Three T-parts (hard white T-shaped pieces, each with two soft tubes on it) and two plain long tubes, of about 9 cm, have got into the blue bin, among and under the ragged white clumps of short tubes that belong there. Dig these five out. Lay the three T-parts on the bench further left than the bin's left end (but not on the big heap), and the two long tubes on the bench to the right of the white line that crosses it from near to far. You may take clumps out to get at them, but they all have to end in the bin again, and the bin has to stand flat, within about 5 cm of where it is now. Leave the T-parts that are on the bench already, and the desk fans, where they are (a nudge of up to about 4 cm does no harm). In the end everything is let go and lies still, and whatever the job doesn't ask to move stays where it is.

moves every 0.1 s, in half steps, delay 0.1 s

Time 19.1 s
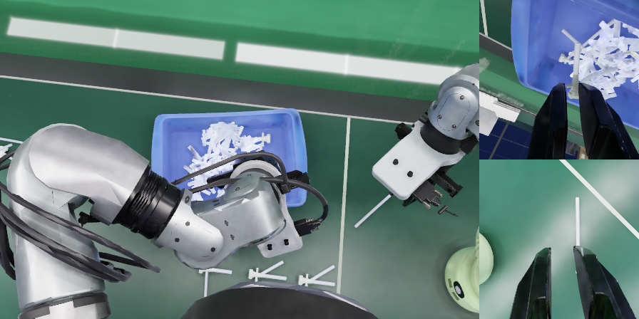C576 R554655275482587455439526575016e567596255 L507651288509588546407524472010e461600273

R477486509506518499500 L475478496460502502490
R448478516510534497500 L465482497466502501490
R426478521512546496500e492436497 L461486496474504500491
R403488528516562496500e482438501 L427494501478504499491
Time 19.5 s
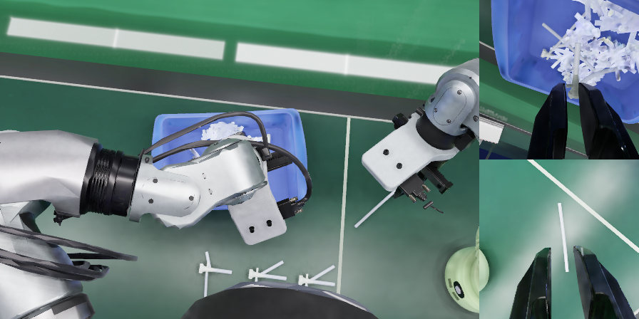C576 R547650280477591466452520586016e566590255 L500648289507595529407517467010e450596269

R391504530516570496500 L400498505476504500491
R387514531516572496500 L372502507472504500491
R390512532518570495500 L371506503468506501491
R405512528516562496500 L369506503468506501491
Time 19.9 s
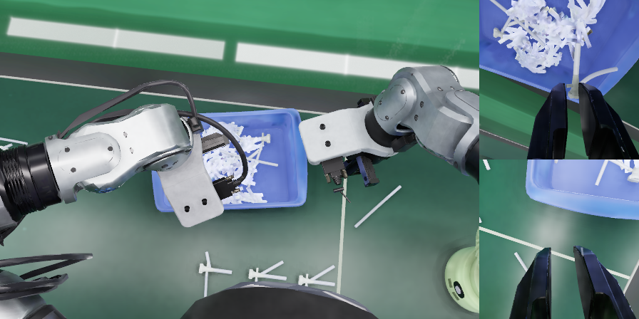C576 R527651287469595489491509599016e560582257 L479647291505598516407511465010e439593260

R419514524514554496500 L375508502469506498491
R442512519510538499500 L395528501471504498491
R458508514508528501500 L417544498471502498491
R477502511506516501500 L453574497472500500491
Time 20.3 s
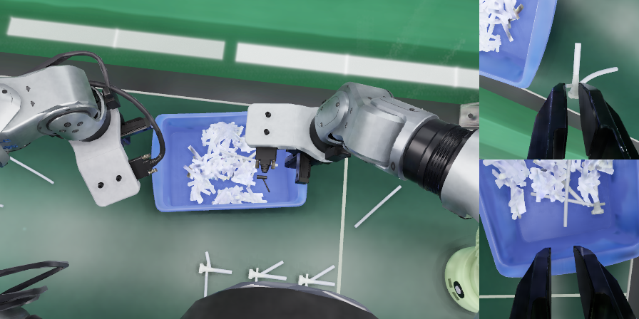C576 R517653290471596503517502599016e554582260 L460651293505600500406505466010e436594256

R486502502502506502500 L473594496474498500491
R492500499 L485592496480498501491e527558532
R492500499 L485576496486496502491e524554523
R494500499 L492550503494496501491
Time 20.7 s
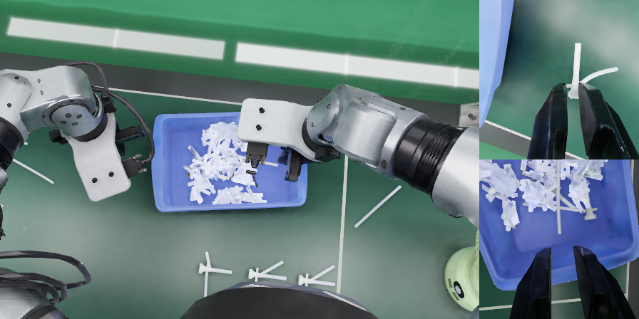C576 R516653291471596505520501598016e553583260 L457666291504599486406499466010e440601262

R494500499 L497536507
R496500499 L494522501500498500514
L495512497500498500513
L495504497500498498510
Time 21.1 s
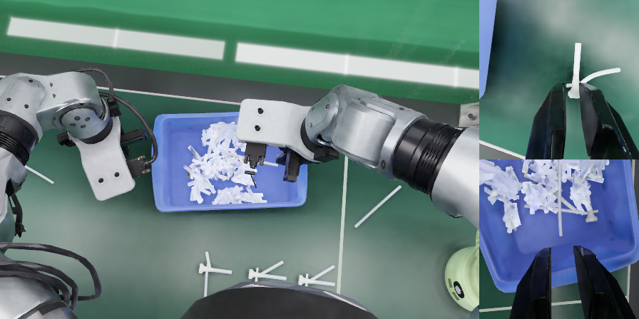C576 R515653290470595505520501598016e553583260 L457670293504599487406499466021e442605263

L495504495
L495504497
L495504495
L497484496
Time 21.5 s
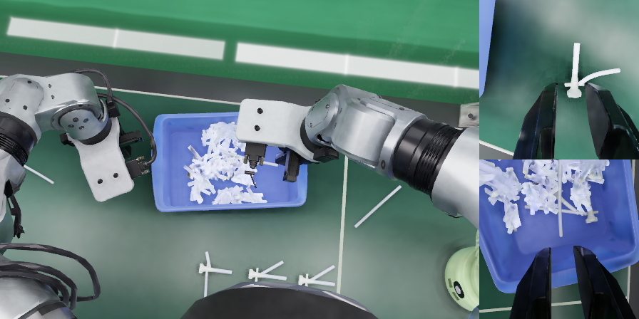C576 R515653290470595505520501598016e553583260 L457670292505599487406500465021e441604263

L498466498
L486438504
L479424507
L475434506
